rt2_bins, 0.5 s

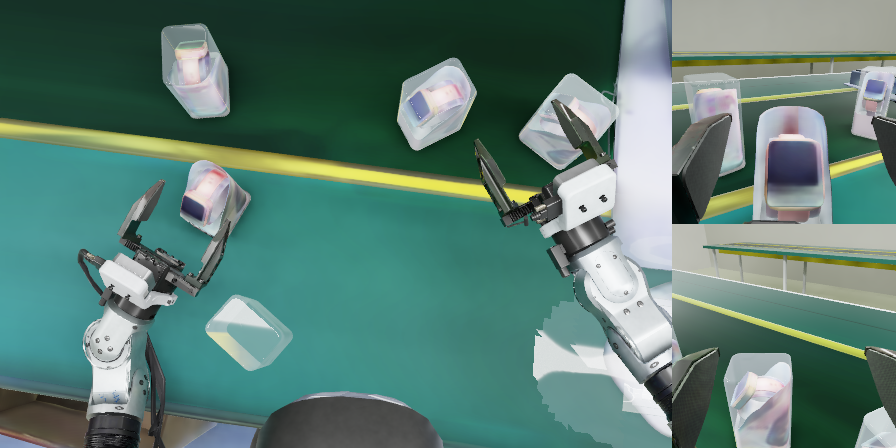R 358 -140 198, 87 49 0, 49 -87 -2, 81. L 278 201 125, 86 -48 18, -49 -87 -1, 80. Camera 152 7 874, 15 5 -99, 5 -100 -4

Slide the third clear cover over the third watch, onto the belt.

0 128 128 128 128 128 128 0 106 152 155 130 132 130 0
